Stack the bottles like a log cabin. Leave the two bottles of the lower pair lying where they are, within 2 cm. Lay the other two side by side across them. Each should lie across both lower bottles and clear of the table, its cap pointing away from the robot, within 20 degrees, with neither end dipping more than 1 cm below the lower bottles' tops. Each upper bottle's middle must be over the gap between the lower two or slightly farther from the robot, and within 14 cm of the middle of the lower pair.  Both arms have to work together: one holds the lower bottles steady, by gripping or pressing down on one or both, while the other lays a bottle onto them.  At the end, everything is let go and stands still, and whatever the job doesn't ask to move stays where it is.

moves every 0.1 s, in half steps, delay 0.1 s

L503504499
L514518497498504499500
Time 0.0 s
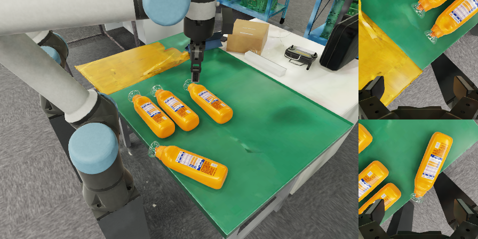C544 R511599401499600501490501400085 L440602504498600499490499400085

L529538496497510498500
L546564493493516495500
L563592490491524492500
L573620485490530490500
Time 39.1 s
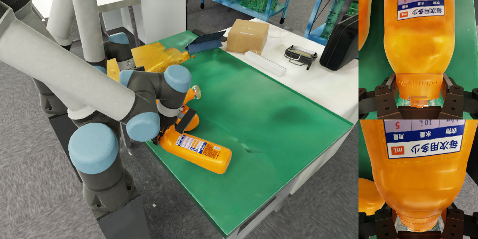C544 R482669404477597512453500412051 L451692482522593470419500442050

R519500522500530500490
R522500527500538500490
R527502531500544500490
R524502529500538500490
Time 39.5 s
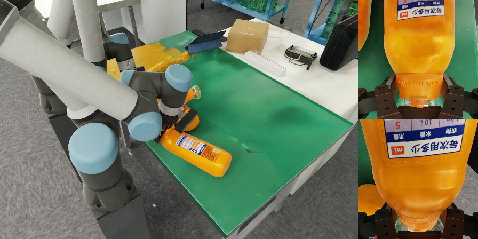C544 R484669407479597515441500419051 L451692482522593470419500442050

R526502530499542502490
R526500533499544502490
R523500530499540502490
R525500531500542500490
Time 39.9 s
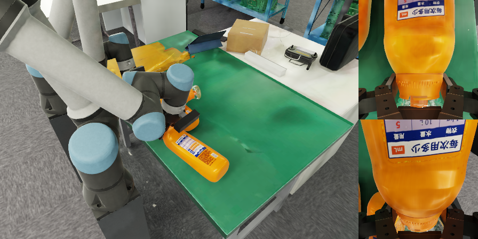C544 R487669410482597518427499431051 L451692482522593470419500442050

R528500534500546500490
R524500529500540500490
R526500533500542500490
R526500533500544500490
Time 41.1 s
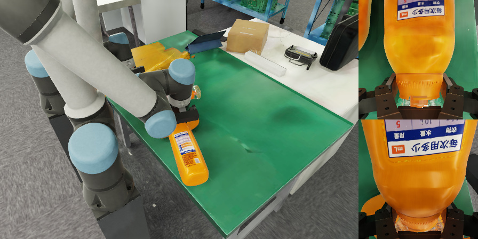C544 R496669420493597523403499476051 L451692482522593470419500442050

R526502533498544499490
R524502529498540499490
R526502530500542500490
R527502531499544502490
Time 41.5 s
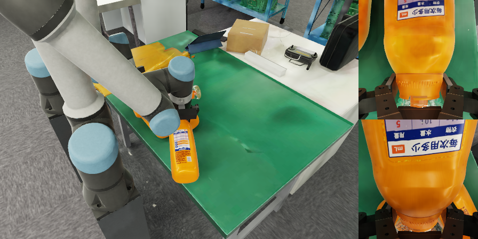C544 R500669424498597524400499496051 L451692482522593470419500442050

R524502529499540502490
R526502530499542502490
R527502531499546502490
R522502527500540500490
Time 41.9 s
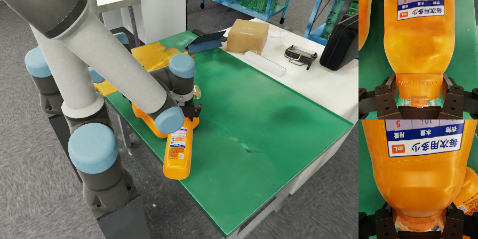C544 R503669427501597524401498512050 L451692482522593470419500442050

R526502530498542499490
R527502531498544499490
R522502527498540499490
R526500530498542499490
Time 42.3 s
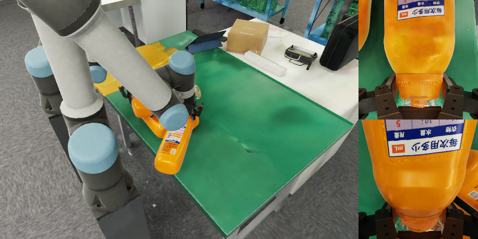C544 R506669431506597522405499532050 L451692482522593470419500442050

R527502531500546500490
R522502527499540502490
R526502530499542502490
R526502530499544502490
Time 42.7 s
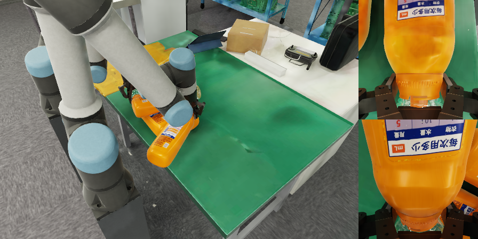C544 R510669435510597521412499548050 L451692482522593470419500442050

R522502527500540500490
R526502530498542499490
R527502531498544499490
R522502527498540499490
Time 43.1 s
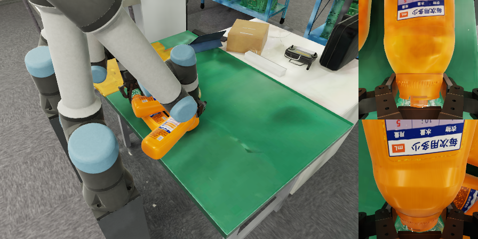C544 R513669438513597518422499563050 L451692482522593470419500442050

R524502529497542501490
R526502530499546502490
R522502527499540502490
R524502529499542502490
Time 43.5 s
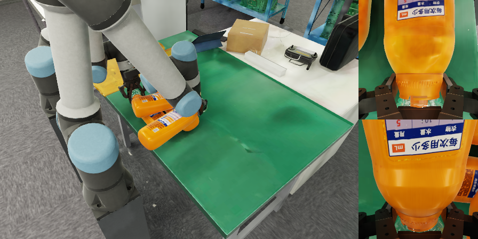C544 R516669441516597515433499574050 L451692482522593470419500442050

R526504530499544502490
R521504526498540499490
R522504527498536499490
R522504527498530499490
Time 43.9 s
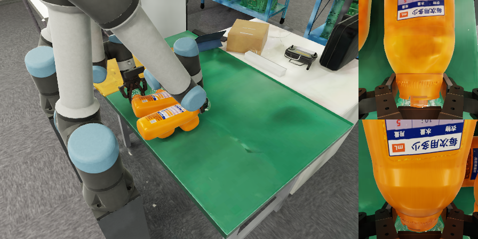C544 R519669445519597512449499586050 L451692482522593470419500442050

R522504527499526502490
R519504522499520502490
R517506521499514502490
R514510519499508502490
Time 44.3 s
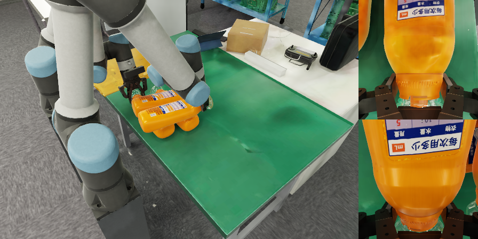C544 R522669448520597510458500591050 L451692482522593470419500442050

R512510521
R511512520
R512512518
R510512517
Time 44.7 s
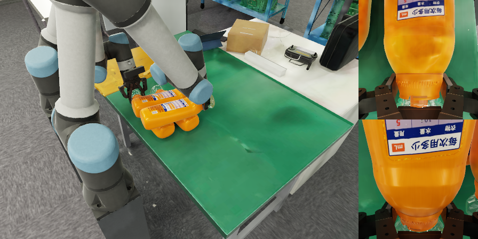C544 R524670450520598509460500592050 L451692482522593470419500442050

R507514512
R503514509
R502516508
R501516506
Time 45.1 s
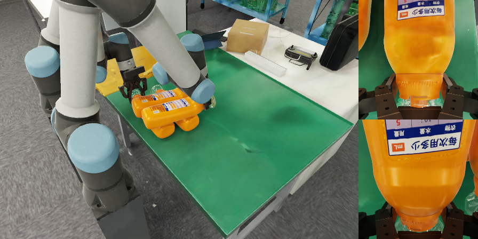C544 R525671452520598509460500592050 L451692482522593470419500442050

R501516506
R501514506
R499514504
R499512504
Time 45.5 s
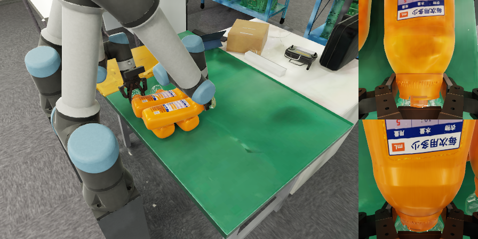C544 R525672452520598509460500592050 L451692482522593470419500442050

R499512504
R499512504
R499510504
R499510504
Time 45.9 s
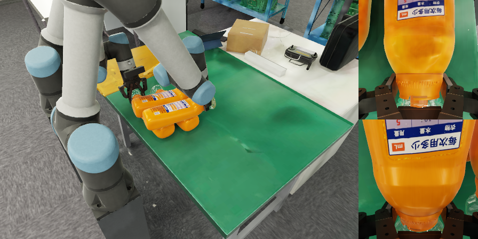C544 R525673453520598509460500592050 L451692482522593470419500442050

R499510504
R501510503
R499510502
R499510502
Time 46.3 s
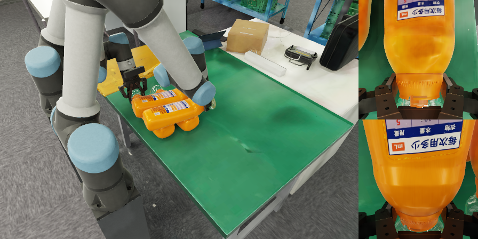C544 R525674453520598509460500592050 L451692482522593470419500442050

R499510502
R499510502
R497508501
R497508501
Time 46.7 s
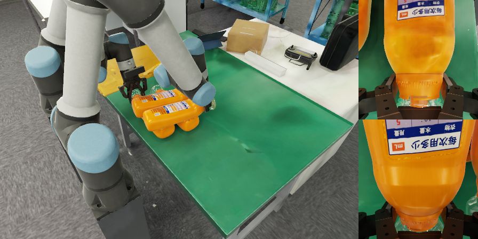C544 R525675453520598509460500592050 L451692482522593470419500442050

R497506501
R497506501
R497504501
R497504501
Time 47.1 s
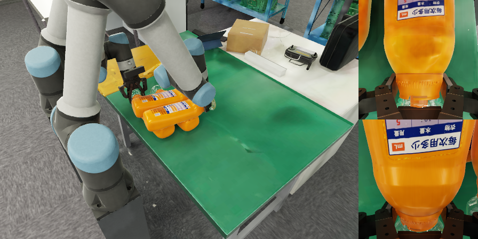C544 R525675453520598509460500592050 L451692482522593470419500442050

hold
hold
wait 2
R500500500500500500524
R500500500500500500524
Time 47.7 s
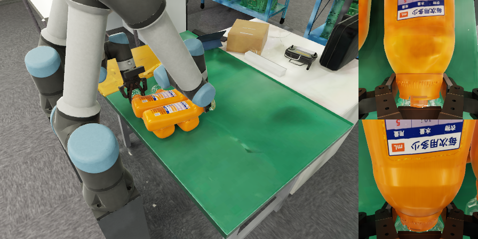C544 R525676454520598509460500592050 L451692482522593470419500442050

R500500500500500500524
R500500500500500500524
R500500500500500500524
R500500500500500500511
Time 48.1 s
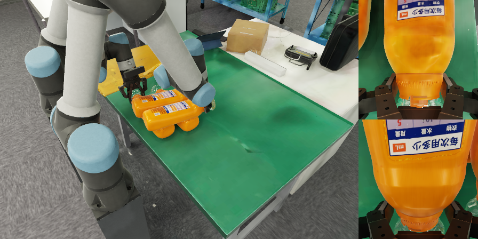C544 R525676454520598509460500592074 L451692482522593470419500442050

hold
hold
hold
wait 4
R500486500 L500500500500500500524
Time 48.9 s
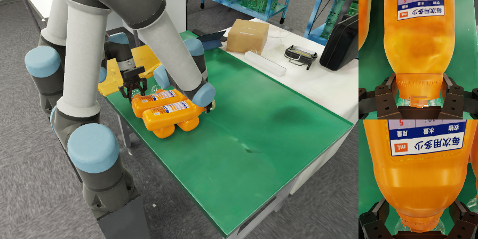C544 R525676454520598509460500592074 L451692482522593470419500442050

R500476500 L500500500500500500524
R500464500 L500500500500500500524
R502454501 L500500500500500500524
R502448501 L500500500500500500522
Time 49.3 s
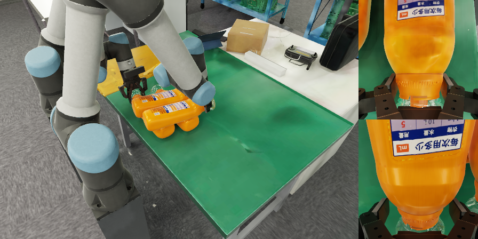C544 R525673453519598508460500592074 L451692482522593470419500442067

R503446502 L500500500500500500507
R503448502 L499488502
R503450502 L498476503
R503452502 L497466505
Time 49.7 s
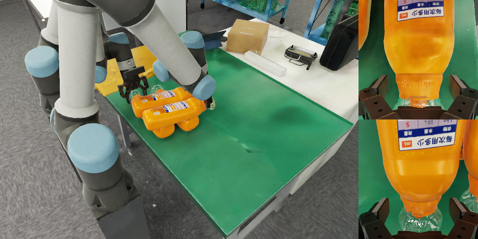C544 R525668453519598508460500592074 L451691482522593470419500442074

R503456502 L497460505
R503456502 L495456507
R503456502 L495454507
R503454502 L495452507
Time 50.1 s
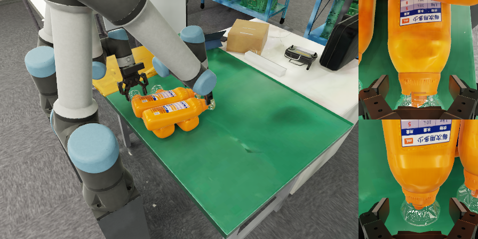C544 R525664453519598508460500592074 L450687482522593470419500442074

R503456502 L495452507
R503456502 L495452507
R503456502 L495452507
R503456502 L495450507
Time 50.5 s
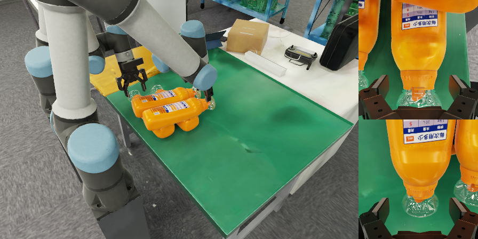C544 R525660453519598508460500592074 L450682483522593470419500442074

R503456502 L497452505
R503464502 L497464505
R503474502 L499476504
R503482502 L501486503
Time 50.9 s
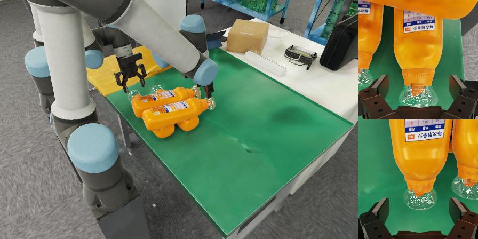C544 R525655453519598508460500592074 L449676484522593470419500442074

R503488502 L501492503
R503490502 L502496501
R503490502
R503492502
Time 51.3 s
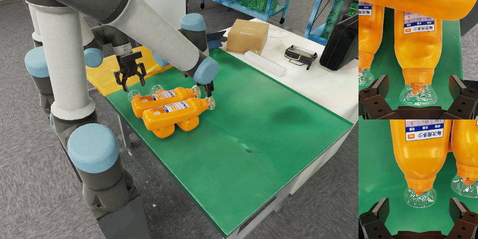C544 R525654453519598508460500592074 L449675484522593470419500442074

R503494502
hold
hold
hold
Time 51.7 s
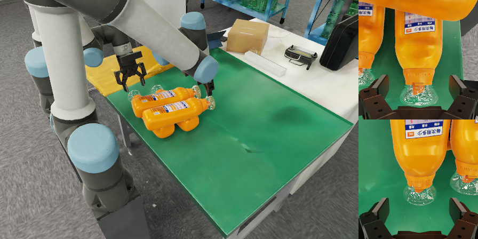C544 R525653454520598509460500592074 L449675484522593470419500442074

hold
hold
hold
hold
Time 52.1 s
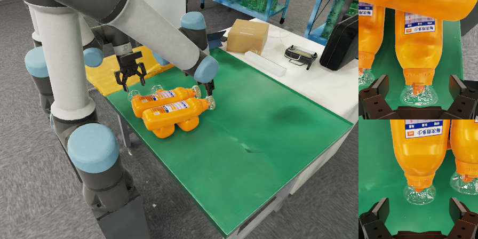C544 R525653454520598509460500592074 L449675484522593470419500442074

hold
hold
hold
hold
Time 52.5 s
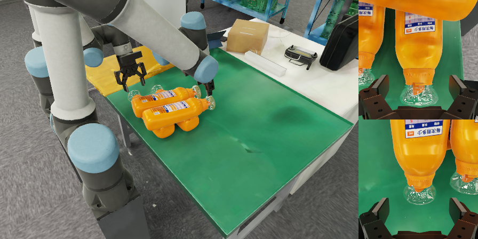C544 R525653454520598509460500592074 L449675484522593470419500442074

hold
hold
hold
hold
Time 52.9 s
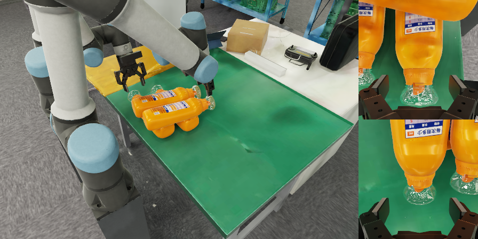C544 R525653454520598509460500592074 L449675484522593470419500442074

done
